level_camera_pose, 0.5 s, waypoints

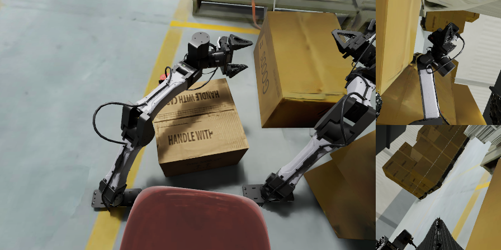R 525 487 623, -64 -11 76, 39 81 45, 0. L 203 522 552, 99 0 14, -2 -99 16, 94. Camera 881, -1 89 46, 100 1 0
R631622406436489576539581545000 L551631388599500514498401516094

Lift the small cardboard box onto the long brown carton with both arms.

R591621397420491559532577555000 L507642400598500522502400491094
